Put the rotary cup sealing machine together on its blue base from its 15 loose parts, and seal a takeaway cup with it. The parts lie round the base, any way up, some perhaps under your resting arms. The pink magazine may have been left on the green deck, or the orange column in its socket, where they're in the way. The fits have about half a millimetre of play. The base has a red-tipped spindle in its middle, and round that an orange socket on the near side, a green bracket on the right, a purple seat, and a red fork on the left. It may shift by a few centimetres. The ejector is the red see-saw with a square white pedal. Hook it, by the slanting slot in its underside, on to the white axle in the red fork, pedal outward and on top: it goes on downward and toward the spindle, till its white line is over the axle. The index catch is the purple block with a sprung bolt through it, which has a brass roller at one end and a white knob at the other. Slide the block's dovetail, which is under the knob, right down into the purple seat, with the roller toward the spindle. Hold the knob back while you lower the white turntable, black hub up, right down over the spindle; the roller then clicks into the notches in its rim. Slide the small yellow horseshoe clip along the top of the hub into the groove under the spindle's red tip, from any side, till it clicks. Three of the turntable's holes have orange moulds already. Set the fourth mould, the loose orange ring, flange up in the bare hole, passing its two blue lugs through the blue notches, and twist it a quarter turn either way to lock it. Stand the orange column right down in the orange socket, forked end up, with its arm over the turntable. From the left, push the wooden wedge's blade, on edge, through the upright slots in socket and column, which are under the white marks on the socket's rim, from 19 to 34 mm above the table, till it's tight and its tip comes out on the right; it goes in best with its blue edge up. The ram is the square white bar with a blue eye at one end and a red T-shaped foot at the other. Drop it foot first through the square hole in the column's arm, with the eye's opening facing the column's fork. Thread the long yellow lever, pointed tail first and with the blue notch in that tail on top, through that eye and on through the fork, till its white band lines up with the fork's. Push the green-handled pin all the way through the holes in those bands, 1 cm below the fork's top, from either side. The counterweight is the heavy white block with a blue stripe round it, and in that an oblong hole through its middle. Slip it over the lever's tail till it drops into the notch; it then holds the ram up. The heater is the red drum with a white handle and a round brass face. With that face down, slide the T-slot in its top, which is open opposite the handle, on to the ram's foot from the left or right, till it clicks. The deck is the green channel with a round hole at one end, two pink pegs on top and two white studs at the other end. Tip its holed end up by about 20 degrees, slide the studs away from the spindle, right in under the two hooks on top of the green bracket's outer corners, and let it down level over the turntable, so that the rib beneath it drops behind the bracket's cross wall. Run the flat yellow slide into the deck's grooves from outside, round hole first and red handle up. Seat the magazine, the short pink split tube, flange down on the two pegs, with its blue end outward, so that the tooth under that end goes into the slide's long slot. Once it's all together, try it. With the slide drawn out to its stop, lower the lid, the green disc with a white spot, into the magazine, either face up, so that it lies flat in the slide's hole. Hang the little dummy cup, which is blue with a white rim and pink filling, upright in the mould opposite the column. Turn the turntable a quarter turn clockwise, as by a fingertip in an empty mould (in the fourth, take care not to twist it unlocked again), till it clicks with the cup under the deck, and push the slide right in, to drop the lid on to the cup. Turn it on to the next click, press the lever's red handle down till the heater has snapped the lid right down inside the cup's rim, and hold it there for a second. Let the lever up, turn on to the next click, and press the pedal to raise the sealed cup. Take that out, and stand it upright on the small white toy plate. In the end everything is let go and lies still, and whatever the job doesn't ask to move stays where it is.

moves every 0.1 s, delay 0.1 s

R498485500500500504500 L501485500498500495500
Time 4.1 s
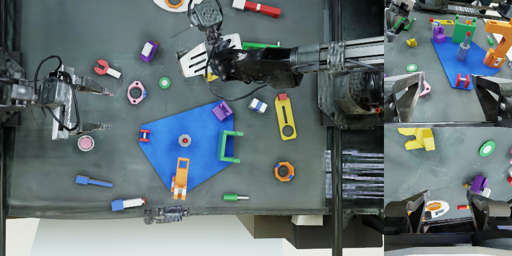C587 R510698305458582540413476457064 L463682266590542487508514599063

R496470500500500508500 L502469499497500490500
R495457500501500511500 L502459499496500487500
R496453499501500512500 L502459498496501488500
R497452499501500512500 L502469495497503495500
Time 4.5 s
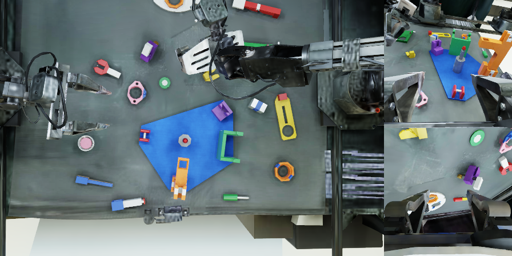C587 R509689305452578540415470457064 L463673266594532486509518598063

R499453498500499512500 L504477493498504501500
R499468499500499508500 L505484496
R501469500501499507500 L505490497501503506500
R503465500502499508500 L505495494502504512500
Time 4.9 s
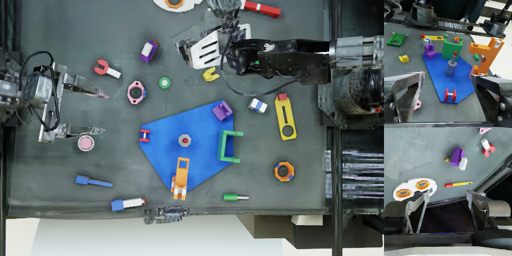C587 R508676305443572540419460457064 L463669263592534480514519597063

R510463501503499505500 L503496495502505516500
R515467502505498500500 L500496496502505517500
R524477502507496493500 L496494500504504518500
R530483502508495488500 L494493503505504518500
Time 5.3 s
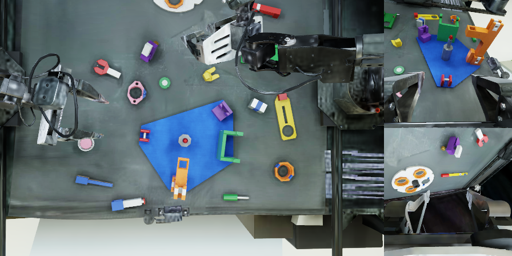C587 R512665306440568542421460453064 L462671261581554475516520597063

R534488499507494484500 L490491508507504518500
R536492496505493483500 L488489511506503518500
R535494493504491483500 L485486514507502518500
R534494490502489483500 L482485515507501518500
